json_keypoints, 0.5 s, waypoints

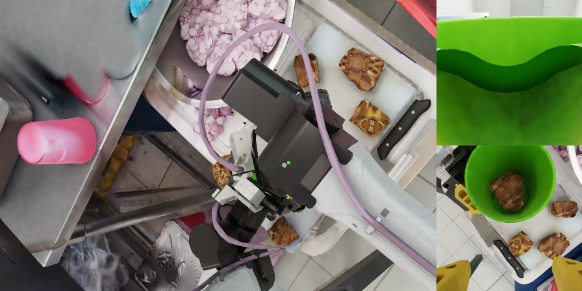R 282 6 253, 5 43 -90, 99 -10 0, 65. L 289 94 142, 58 -81 -2, -81 -58 1, 88. Camera 212 -288 960, 14 52 -85, -31 -79 -53
{"right": {"points": [276.3, -46.6, 361.3, 239.9, 10.0, 253.3, 324.1, 1.2, 253.5]}, "left": {"points": [219.4, 191.8, 144.9, 245.3, 62.7, 143.0, 333.4, 125.9, 141.6]}}

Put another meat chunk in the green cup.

{"right": {"points": [308.0, -74.5, 253.1, 320.8, -4.1, 147.8, 379.1, -66.6, 147.7]}, "left": {"points": [219.4, 191.8, 144.8, 261.9, 74.6, 142.6, 316.8, 114.0, 141.6]}}
